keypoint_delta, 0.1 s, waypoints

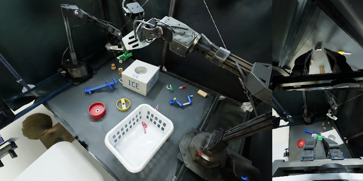R -34 278 521, -52 58 63, 77 -1 64, 11. L -133 624 936, -1 100 0, 100 1 -3, 42. Camera 654, 0 73 68, 100 0 0

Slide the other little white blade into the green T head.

R500500499508500507491500494 L500501499458500502542501500
